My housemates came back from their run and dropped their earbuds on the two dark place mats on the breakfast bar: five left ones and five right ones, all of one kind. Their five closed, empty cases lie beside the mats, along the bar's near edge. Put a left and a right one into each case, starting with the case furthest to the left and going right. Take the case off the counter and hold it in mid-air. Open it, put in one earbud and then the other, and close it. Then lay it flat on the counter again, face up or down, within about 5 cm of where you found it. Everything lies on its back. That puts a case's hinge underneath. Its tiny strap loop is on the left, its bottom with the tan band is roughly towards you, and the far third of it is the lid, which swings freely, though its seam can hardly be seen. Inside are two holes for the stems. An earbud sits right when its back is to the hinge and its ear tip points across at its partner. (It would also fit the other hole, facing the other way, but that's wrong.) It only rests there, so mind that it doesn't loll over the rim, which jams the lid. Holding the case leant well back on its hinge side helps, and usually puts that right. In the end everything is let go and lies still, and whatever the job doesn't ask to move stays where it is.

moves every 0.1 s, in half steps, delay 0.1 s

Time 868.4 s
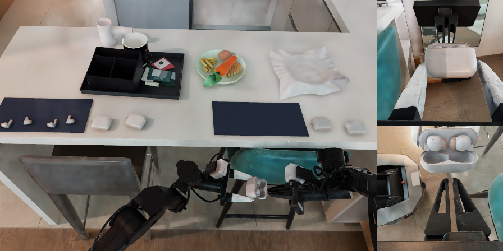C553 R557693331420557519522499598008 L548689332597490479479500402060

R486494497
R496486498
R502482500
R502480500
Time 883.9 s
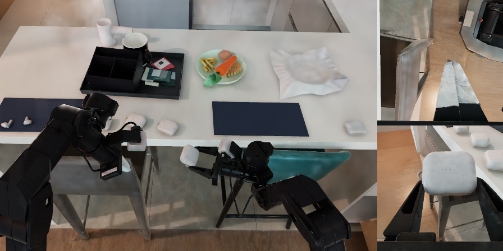C553 R498678350403506525525499597060 L461671337540591507517500401000

R426520475501476508490
R426518477501476508490
R430520479501478508490
R428522477499478508490
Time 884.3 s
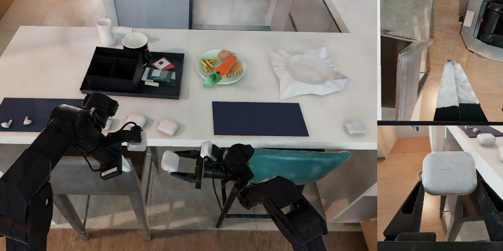C553 R486679346401500511511498599060 L461671337540591507517500401000

R428522477499478508490
R434524476498478506490
R457522483498486504490
R465520488498490504490
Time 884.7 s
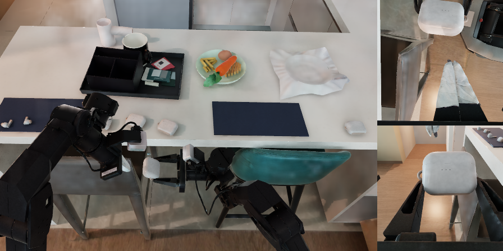C553 R473681342400494496496499600060 L461671337540591507517500401000

R467516490498490502490
R467518486498488502490
R471518488498490502490
R477518492498492502490
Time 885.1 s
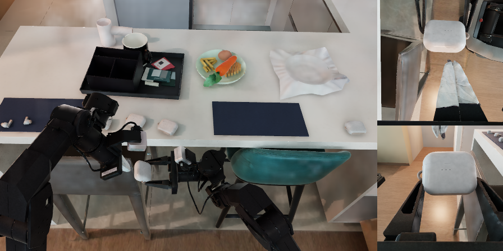C553 R468682340401492490490499599060 L461671337540591507517500401000

R481516491498494500490
R481514491498494500490
R481512491498494500490
R482514493498494502490
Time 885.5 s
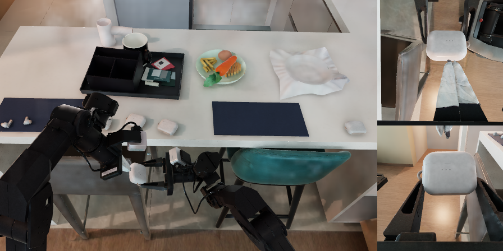C553 R465682339401490486487498599060 L461671337540591507517500401000

R485516493
R492516495
R496512496
R496506498
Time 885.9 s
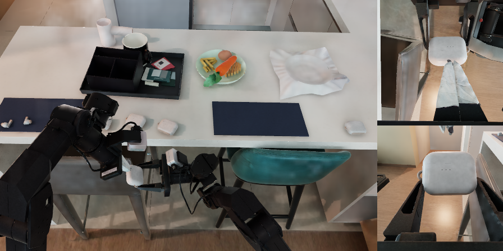C553 R463684338402489485485499599060 L461671337540591507517500401000

R496506498
R498506498
R498506498
R500504498
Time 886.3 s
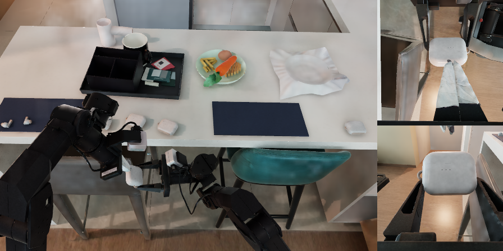C553 R463684338402489484484499599060 L461671337540591507517500401000

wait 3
L508506501
L514514503500502498500
L514524501
L510532497498502496500
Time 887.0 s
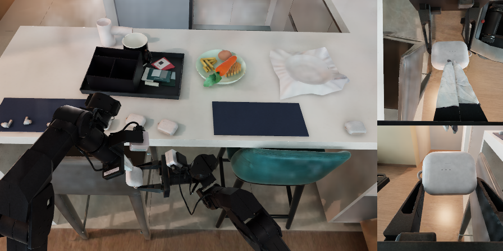C553 R463685338402490484484499599060 L463673338541591508516502401000

L504526496
L498516494
L496506496
L494504496
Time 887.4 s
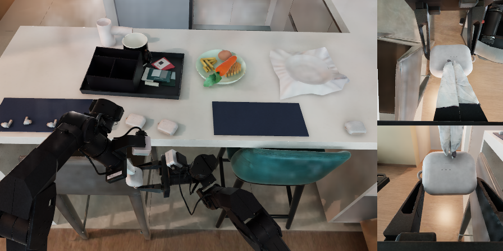C553 R463685338402490484484499599060 L464677338541591507515501401000

L490502497
L488500495
L484500495
L482502495
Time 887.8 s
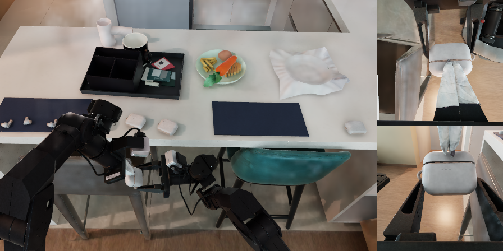C553 R463685338402490484484500599060 L463677338542591507514502401000

L482504495
L482506497
L484508497
L486508497
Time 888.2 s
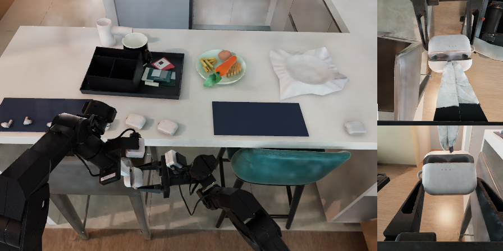C553 R463685338402490484484500599060 L460677337542591507514501401000

L486508497
L488506497
L490494497498498500514
L492480497498498498509
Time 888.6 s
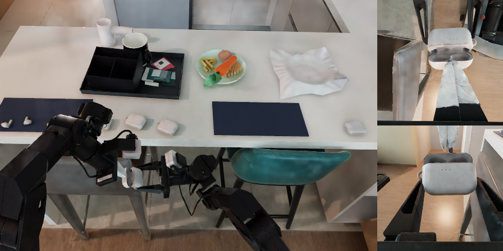C553 R463685338402490484484500599060 L457678336541591506515500401003

L500462500500498498514
L508450503500498498508
L508466505500500498505
L504492504
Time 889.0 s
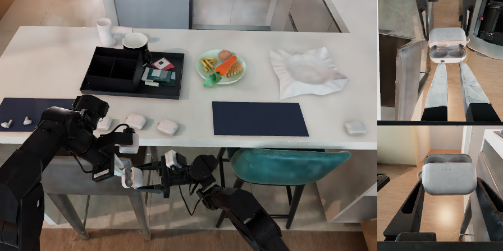C553 R463685338402490484484500599060 L457671337542591508515501401016

L502506500
L502504498
hold
hold
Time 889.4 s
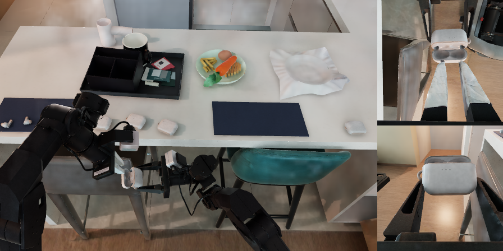C553 R463685338402490484484500599060 L458670337542590508515501401016

hold
hold
L488494507500496498500
L477484512502492496500
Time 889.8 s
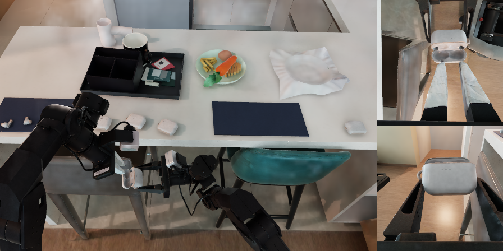C553 R463685338402490484484500599060 L458670337542590507515500401016

L462482525503480492506
L448484534505468486506
L442490536507464483507
L442492532507464483500
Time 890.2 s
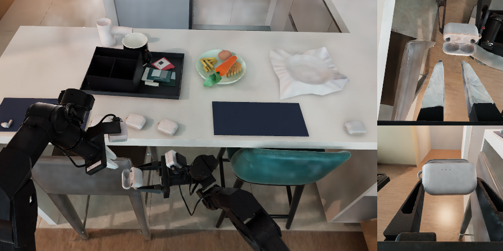C553 R463685338402490484484500599060 L451668342547587514529500404023

L444496532509466485505
L442500532509466485500
L442502530511466485505
L442502532511464485500
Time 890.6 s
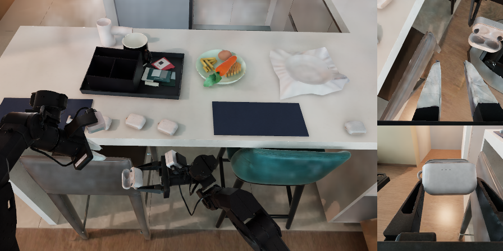C553 R463685338402490484484500599060 L441668349551580531551500414029

L444504530511464487505
L444504532513466487500
L444506530513466489500
L444506530513466489500
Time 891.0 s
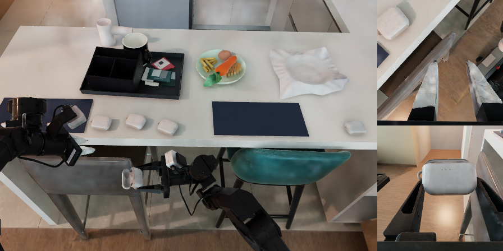C553 R463685338402490484484500599060 L431669356549572549570500429034

L444508530515466491500
L444510532515466491500
L444510532516466493500
L444510534516466493500
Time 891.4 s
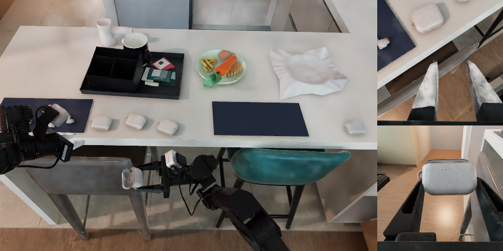C553 R463685338402490484484500599060 L421671362542562566585500447034

L446512534516466495500
L446514536516466495500
L450518537516466495500
L454522537514466497500
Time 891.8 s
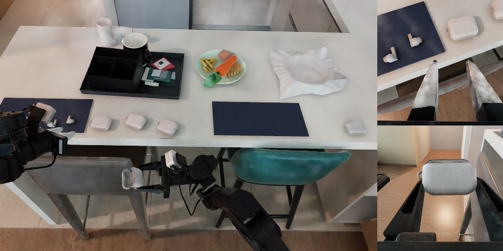C553 R463685338402490484484500599060 L412672370527552581595500469034

L471518522508480497500
L481516521508484499500
L482514527510480499500
L484516525508480499500
